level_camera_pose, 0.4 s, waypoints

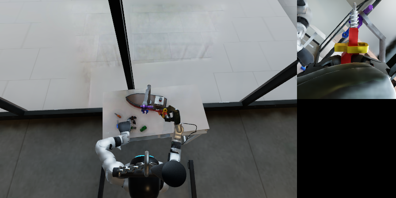R 94 857 310, -97 -25 6, 22 -68 71, 16, tips -28 74 131, -23 91 128, -57 44 58. L -128 1088 270, 28 95 15, 3 -17 99, 10, tips 20 71 119, 21 83 123, 50 34 46. Camera 1100, 1 91 42, 100 -1 0
R523714327403475506522432571016t500500500i500500500m500500500 L468772318528595515503483599010t500500500i500500500m500500500

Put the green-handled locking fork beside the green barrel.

R523714327403475506522432570000 L468769317527595514503485599000
